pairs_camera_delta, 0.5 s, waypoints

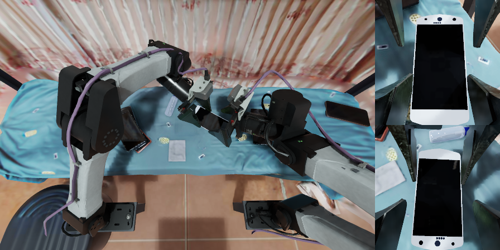R 100 -14 499, -80 -28 54, 51 -79 35, 87. L 58 -30 527, 76 62 18, -53 76 -38, 69. Camera 563, 0 -42 -91

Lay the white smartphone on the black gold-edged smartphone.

R: position x=+0 y=+7 z=+16 rotation rx=-3.1 ry=+1.1 rz=-0.2 | L: position x=+0 y=+0 z=+0 grip=-21
